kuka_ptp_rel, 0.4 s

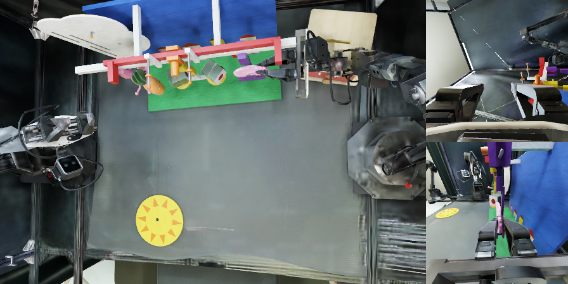R joints -66 10 56 -67 -82 21, 207 -154 158, -1 100 1, 100 1 2, 6. L joints 30 -34 77 21 -76 84, 73 195 339, 9 -87 48, 24 -45 -86, 41. Camera 1 -209 875, 5 23 -97, 1 -97 -23

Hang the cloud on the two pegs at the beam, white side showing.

R: PTP_REL {A1 -0.42, A2 -0.07, A3 0.26, A4 -0.32, A5 -0.08, A6 -0.18}
R: GRIP(24.4)
L: PTP_REL {A1 -2.52, A2 -8.86, A3 -5.39, A4 -5.98, A5 20.99, A6 -7.47}
